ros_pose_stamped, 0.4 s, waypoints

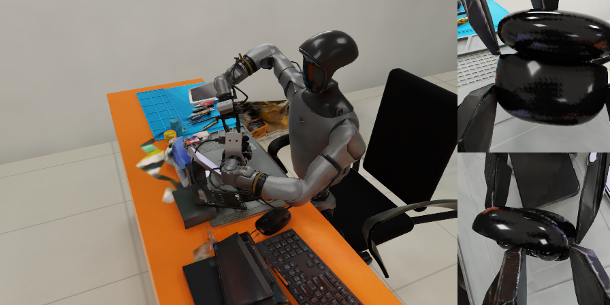R 194 -172 102, 0 64 -77, 91 -32 -27, 25. L 189 -140 74, -51 -85 -15, -86 50 8, 58. Camera 552 701 723, -29 -75 -59, -93 36 0
right_pose: {position: {x: 0.1936, y: -0.1722, z: 0.1017}, orientation: {x: -0.791, y: -0.509, z: -0.182, w: 0.287}}
right_gripper: {position: 0.0249}
left_pose: {position: {x: 0.1894, y: -0.1401, z: 0.0739}, orientation: {x: 0.400, y: -0.646, z: 0.298, w: 0.578}}
left_gripper: {position: 0.0584}

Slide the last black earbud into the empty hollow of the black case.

right_pose: {position: {x: 0.1936, y: -0.1722, z: 0.1017}, orientation: {x: -0.790, y: -0.509, z: -0.181, w: 0.288}}
right_gripper: {position: 0.0217}
left_pose: {position: {x: 0.1890, y: -0.1405, z: 0.0747}, orientation: {x: 0.398, y: -0.645, z: 0.300, w: 0.579}}
left_gripper: {position: 0.0483}
